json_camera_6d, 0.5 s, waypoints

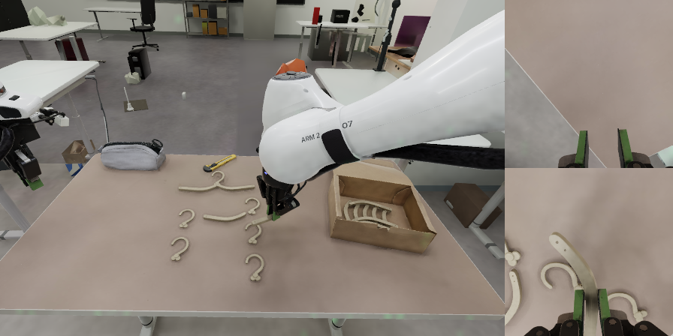R 55 114 635, -3 80 60, 55 52 -65, 11. L -515 33 585, -3 80 60, 86 32 -38, 29. Camera 577, 3 -80 -60
{"right": {"position": [0.055, 0.114, 0.635], "rotation": [0.832, -0.311, 0.460, 0.554, 0.517, -0.653], "gripper": 0.011}, "left": {"position": [-0.515, 0.033, 0.585], "rotation": [0.502, -0.508, 0.700, 0.864, 0.324, -0.385], "gripper": 0.029}}

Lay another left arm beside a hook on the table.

{"right": {"position": [-0.067, 0.166, 0.623], "rotation": [1.000, 0.025, 0.012, -0.005, 0.605, -0.796], "gripper": 0.000}, "left": {"position": [-0.515, 0.033, 0.585], "rotation": [0.503, -0.507, 0.700, 0.864, 0.325, -0.385], "gripper": 0.029}}
